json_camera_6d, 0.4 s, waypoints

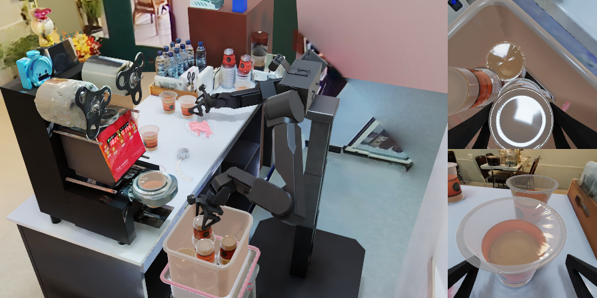R -160 -222 2202, -92 16 36, 21 -57 79, 99. L -85 276 1604, -46 83 31, -39 -50 77, 62. Camera 1118, 0 -83 -56
{"right": {"position": [-0.160, -0.222, 2.202], "rotation": [-0.327, -0.808, -0.490, 0.213, -0.568, 0.795], "gripper": 0.099}, "left": {"position": [-0.085, 0.276, 1.604], "rotation": [-0.800, -0.230, -0.554, -0.389, -0.503, 0.771], "gripper": 0.062}}

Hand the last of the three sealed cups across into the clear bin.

{"right": {"position": [-0.176, -0.214, 2.204], "rotation": [-0.329, -0.818, -0.473, 0.202, -0.550, 0.810], "gripper": 0.100}, "left": {"position": [-0.087, 0.289, 1.619], "rotation": [-0.793, -0.232, -0.563, -0.390, -0.517, 0.762], "gripper": 0.021}}
